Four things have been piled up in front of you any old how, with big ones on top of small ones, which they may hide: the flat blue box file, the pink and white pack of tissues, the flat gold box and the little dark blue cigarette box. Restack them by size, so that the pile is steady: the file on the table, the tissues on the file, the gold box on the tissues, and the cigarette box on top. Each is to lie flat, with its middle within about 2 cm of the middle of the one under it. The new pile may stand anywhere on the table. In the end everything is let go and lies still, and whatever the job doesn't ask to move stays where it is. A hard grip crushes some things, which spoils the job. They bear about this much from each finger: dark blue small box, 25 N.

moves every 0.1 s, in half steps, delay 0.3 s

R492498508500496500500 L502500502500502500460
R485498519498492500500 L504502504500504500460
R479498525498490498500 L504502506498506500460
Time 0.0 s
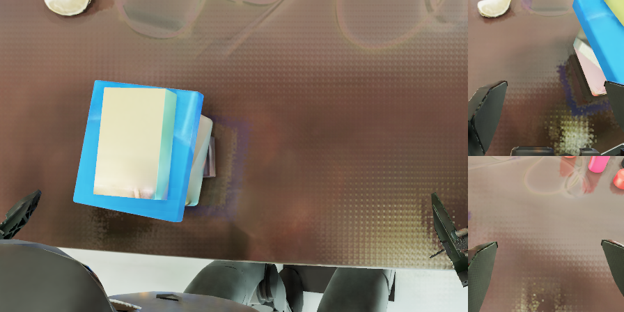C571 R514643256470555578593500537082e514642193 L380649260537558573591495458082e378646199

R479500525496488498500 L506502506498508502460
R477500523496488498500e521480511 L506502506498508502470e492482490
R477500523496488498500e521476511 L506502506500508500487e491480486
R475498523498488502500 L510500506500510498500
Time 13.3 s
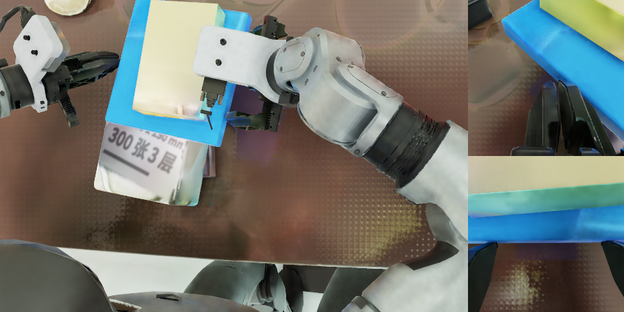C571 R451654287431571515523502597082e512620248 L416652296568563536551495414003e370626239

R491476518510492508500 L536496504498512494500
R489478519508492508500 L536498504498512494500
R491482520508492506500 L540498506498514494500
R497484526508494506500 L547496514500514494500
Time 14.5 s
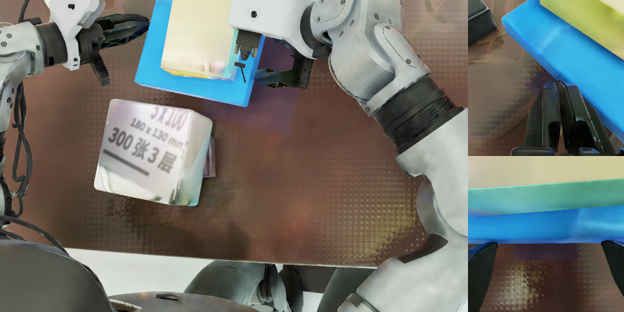C571 R459656298431570517525501597082e510620250 L424657309568564535550493414003e380629251

R486504511506494506500 L542502500504516492500
R484506507508494504500 L540502496504516492500
R480510501506494506500 L538510492502516494500
R480518501506494506500 L538518492504514494500
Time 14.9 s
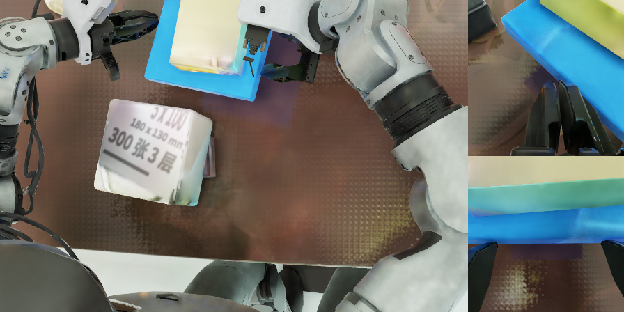C571 R461660301431570518525501597082e509622250 L426661311569564534550493413003e382631252

R478516503508494506500 L538518492504514494500
R478516505508494504500 L538516494504514494500
R478516505508494506500 L538514494504516492500
R478510503508494506500e488522501 L538512494504516492500
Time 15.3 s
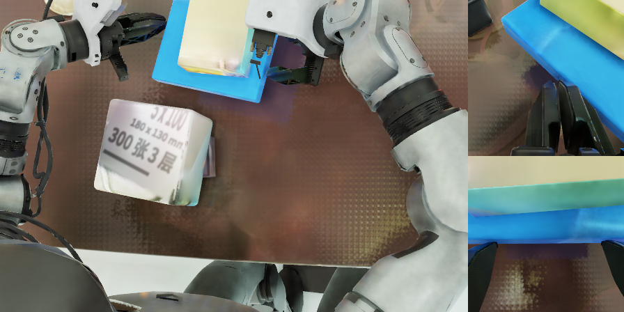C571 R461665301431570518526501597082e508625250 L426666311569564534549493413003e383634252

R478508503508494506500 L538510492504516492500
R476504503508494506500 L538508492504514494500
R476502503506494506500 L538508492504514494500
R476502503506494508500 L538508492504514494500
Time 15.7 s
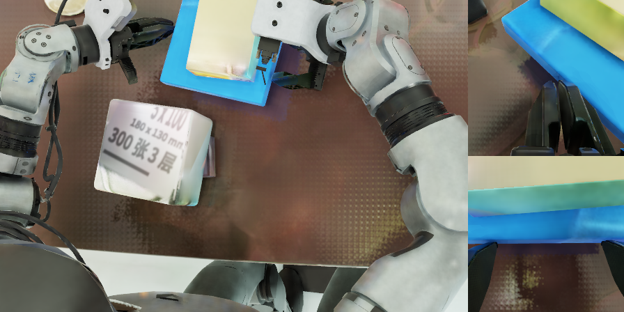C571 R461671301432571519527500596082e507628250 L426671312570564533548493413003e384636252

R476502503508494508500 L538506494504514494500
R476502503508494508500 L538504492504514494500
R476500503508492506500 L538502492502514494500
R474498503508492506500 L538502492502514494500
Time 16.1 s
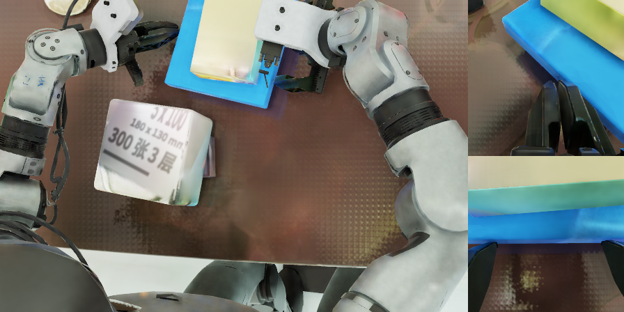C571 R461675301432571519528501596082e506630249 L426675312570564534548493413003e386638252

R476498503506492506500 L538500492502514494500
R476496501506494506500 L540498492504516492500
R476496501506494506500 L540496490504516492500
R474494499506492506500 L540496490504516492500
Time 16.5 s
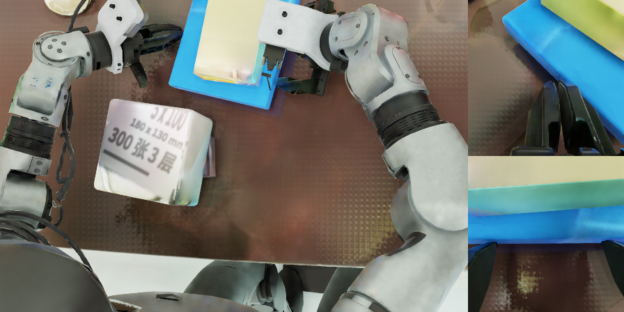C571 R461677301432571520528500596082e505631249 L426678312569564534549493413003e386639252

R476492501506492506500 L538494490502514494500
R476492501506492506500 L540494490502514494500
R476492501506492506500 L540494490502514494500
R476494501506494506500 L540494492502514494500
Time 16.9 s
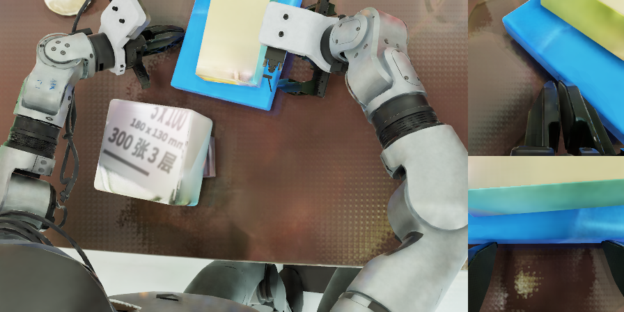C571 R461679301432571520528500596082e504632249 L426680312570563534548493413003e387640252

R476492501506494506500 L540494492502514494500
R474492501506492506500 L540494492504514494500
R474492501506492506500 L540492492504516494500
R474492501506492508500 L538494490502514494500
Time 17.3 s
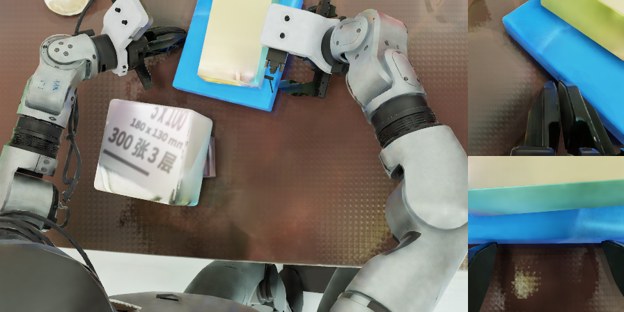C571 R461681301432571520528500596082e504633249 L426682312570563534548493413003e388640252

R474490501506492508500 L538496490502514494500
R474492501506492508500 L538496490502514494500
R474494499506492506500 L538498490502514494500
R474494499506492506500 L540498488500514494500
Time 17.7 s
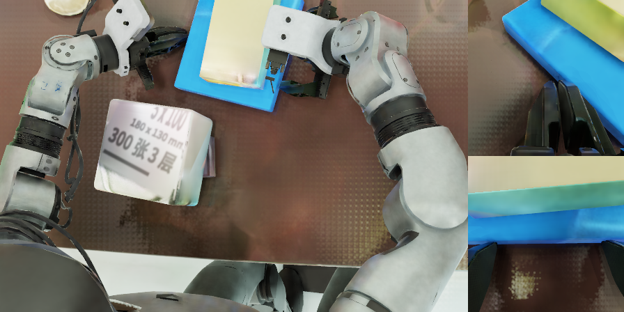C571 R461682301432571520529500596082e503633249 L426682312570563534548494412003e388640252

R474492497504494506500 L540496488500514496500
R474492497504494506500 L540494488500514496500
R474490497504494506500 L540494488500514496500
R474490497504494506500 L540494488500514496500
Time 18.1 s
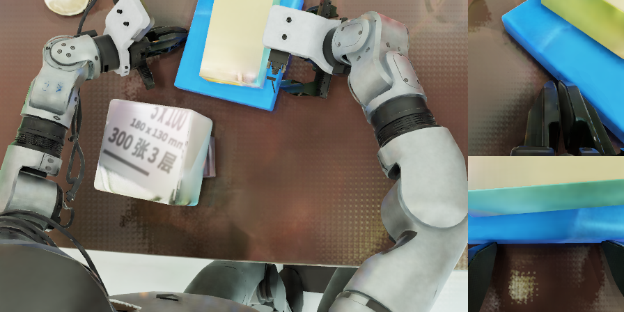C571 R461682302432570521528499596082e503634249 L426683313571562534548494412003e389641252

R474490497504492506500 L540494488500514494500
R474490497504492506500 L539494486498514494500
R474490497504492506500 L539492486498514494500
R474490497504494506500 L539492486500514496500
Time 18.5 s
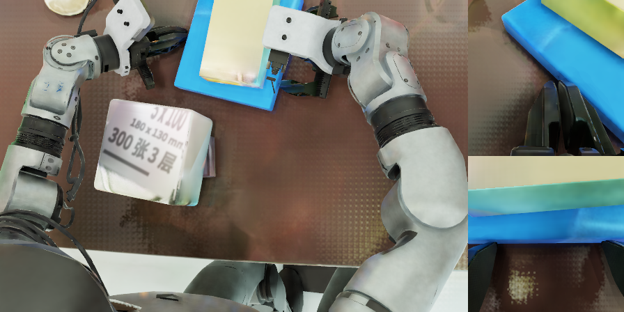C571 R461682302432570521528499596082e503634249 L426683313570562534548495412003e389641252

R474490497504494506500 L539492486500514496500
R486492495502494504500 L528492491500512496500
R498496492502496502500 L516492493500510498500
R506498492500496500500 L506494496500510500500
